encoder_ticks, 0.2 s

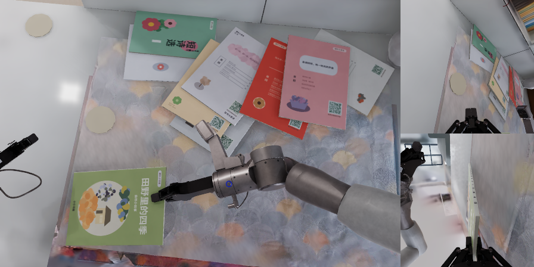R joints 67 24 -107 -76 136 38 21, 317 132 73, -28 91 -30, 4 -30 -95, 5. L joints 33 44 -38 -108 -107 52 7, 405 403 142, 77 -42 -47, 12 -64 76, 0. Camera 163 19 962, 33 3 -94, 10 -99 0
2807,2326,827,1183,3599,2484,2282,5,2426,2554,1616,817,829,2642,2123,0

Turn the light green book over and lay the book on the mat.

2779,2327,857,1193,3583,2495,2278,0,2445,2572,1618,819,820,2617,2109,0
